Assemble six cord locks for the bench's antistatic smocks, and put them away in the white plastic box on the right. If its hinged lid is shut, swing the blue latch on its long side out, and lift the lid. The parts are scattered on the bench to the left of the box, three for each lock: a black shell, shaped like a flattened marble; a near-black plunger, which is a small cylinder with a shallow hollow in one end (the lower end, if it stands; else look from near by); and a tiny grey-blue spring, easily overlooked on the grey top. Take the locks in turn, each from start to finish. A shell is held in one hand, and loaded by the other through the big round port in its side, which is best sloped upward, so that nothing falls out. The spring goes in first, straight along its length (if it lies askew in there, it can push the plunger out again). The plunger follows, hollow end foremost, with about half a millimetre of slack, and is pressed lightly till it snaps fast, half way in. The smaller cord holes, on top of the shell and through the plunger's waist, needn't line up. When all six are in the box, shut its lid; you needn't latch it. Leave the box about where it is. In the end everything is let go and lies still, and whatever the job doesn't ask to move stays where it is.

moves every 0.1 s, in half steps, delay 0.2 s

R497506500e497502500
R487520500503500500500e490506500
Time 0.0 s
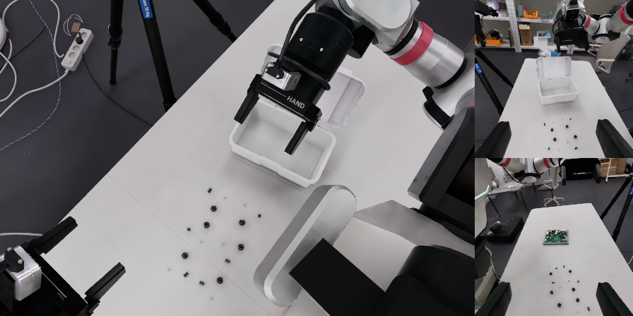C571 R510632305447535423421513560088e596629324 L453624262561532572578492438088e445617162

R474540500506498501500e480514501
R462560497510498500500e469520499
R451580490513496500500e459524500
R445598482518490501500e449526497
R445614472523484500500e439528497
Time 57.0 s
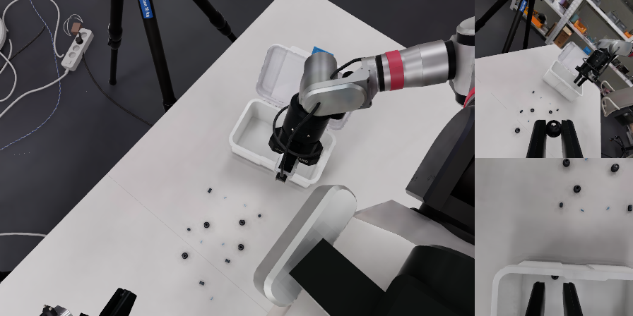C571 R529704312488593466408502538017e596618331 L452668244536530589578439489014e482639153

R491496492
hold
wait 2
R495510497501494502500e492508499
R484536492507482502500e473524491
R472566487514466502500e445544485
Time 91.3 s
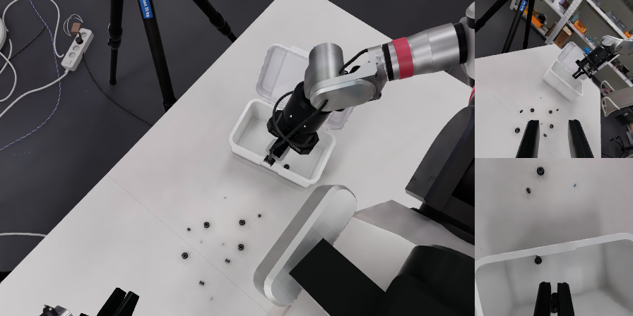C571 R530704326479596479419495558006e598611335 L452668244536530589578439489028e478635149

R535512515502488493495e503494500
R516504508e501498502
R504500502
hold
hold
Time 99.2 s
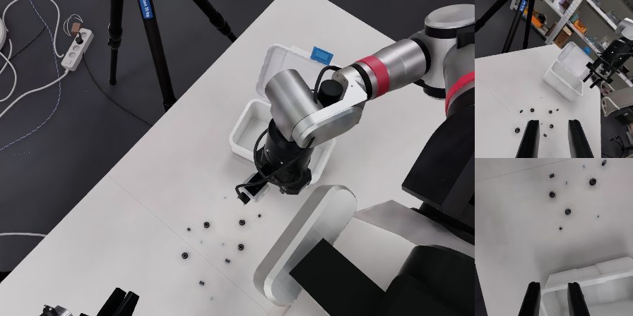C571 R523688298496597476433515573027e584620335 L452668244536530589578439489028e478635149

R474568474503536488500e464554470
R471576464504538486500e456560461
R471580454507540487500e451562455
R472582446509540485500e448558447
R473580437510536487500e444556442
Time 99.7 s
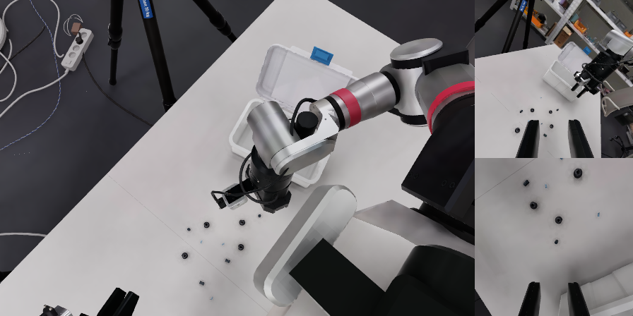C571 R516704292498598480461518590027e576632328 L452668244536530589578439489028e478635149

R473572434513534490500e443548438
R475562433515530493500e446540438
R475552436516524498500e449534439
R477540442514520499500e455526444
R480530452513516500500e461518451
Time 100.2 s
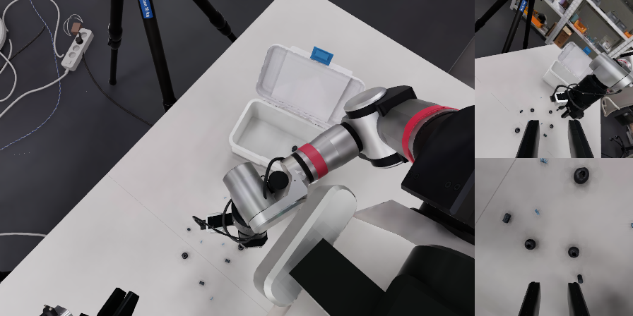C571 R508722276501600491493509599027e562644313 L452668244536530589578439489028e478635149

R484520467511512501500e471512464
R492510481507506502500e484506480
R498504494e494502492
hold
hold
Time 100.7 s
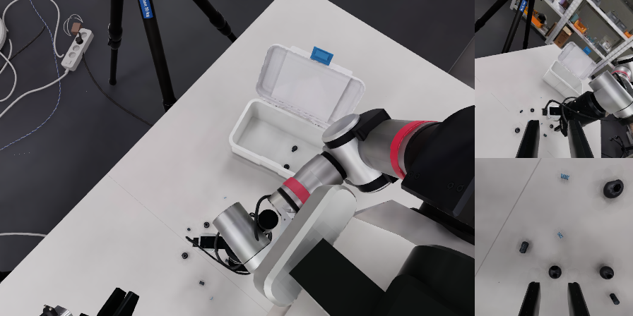C571 R504728267499600500505500600027e555648303 L452668244536530589578439489028e478635149

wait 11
R500504500500498500500
R500510500500496500500
R500512500500496500500
R500510500500496500500e482490512
R500508500500496500500e477488516
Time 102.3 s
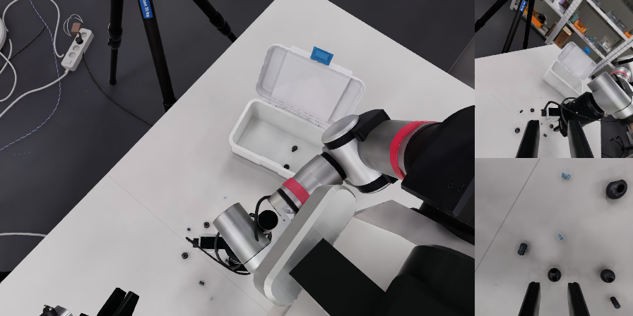C571 R504729267499600500503500600027e554648303 L452668244536530589578439489028e478635149

R501508504502494499500
R502508503
R501508502
R502506499499496498500
R502506499e485492510
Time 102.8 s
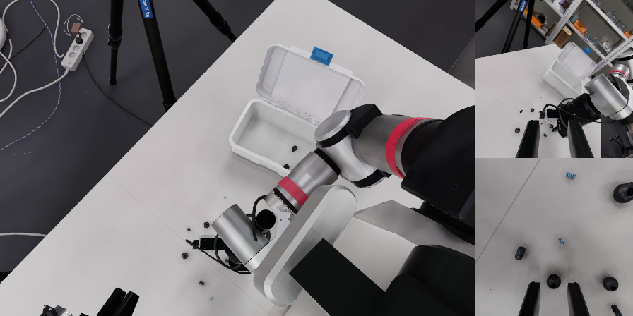C571 R504732267499600501500499600027e551647305 L452668244536530589578439489028e478635149

R502506499e483490511
R502508503
R504508505
R504508502
R503506500
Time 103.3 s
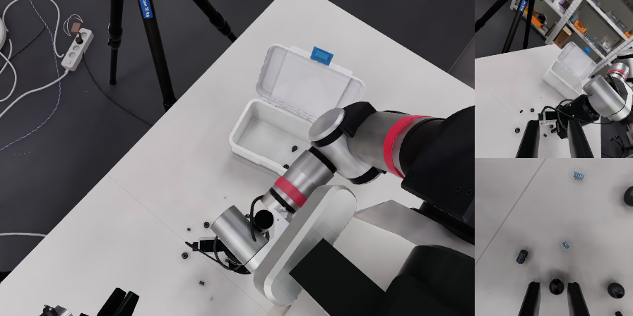C571 R504733267500600500498500600027e549646306 L452668244536530589578439489028e478635149

R504504499
R503504498e489494506
R504504499500500500481e489494506
R500500503502500499481
R502500503502500499490
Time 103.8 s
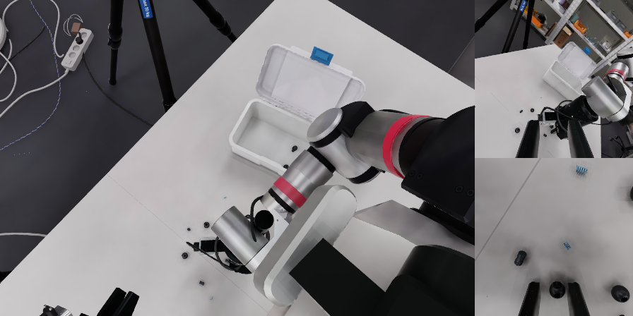C571 R504734266500600500498500600023e548646306 L452668244536530589578439489028e478635149

R502500503500500500495
R503500500500500500495
R501500502500500500495
R501500502500500500505
hold
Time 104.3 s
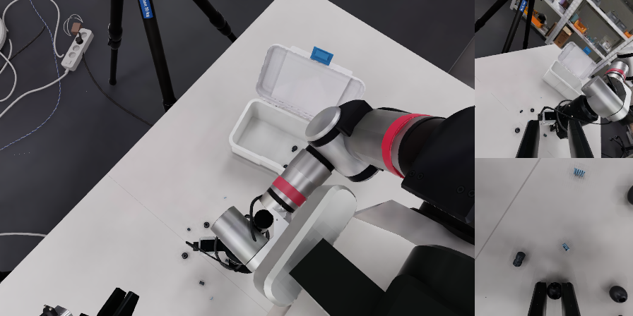C571 R504734267500600500498500600014e548645307 L452668244536530589578439489028e478635149

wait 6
R500488500500500500490
R500476500
R498480501
R497480502
R497474502
R496478501
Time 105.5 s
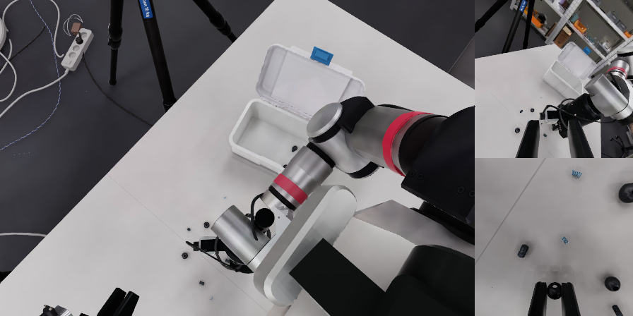C571 R504731267500600500498500600014e548645308 L452668244536530589578439489028e478635149

R496490501
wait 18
R502500499e500500500
R503498495495500497490e504502499
R507494489487500493490e513504500
R510490487480502491490e521506501
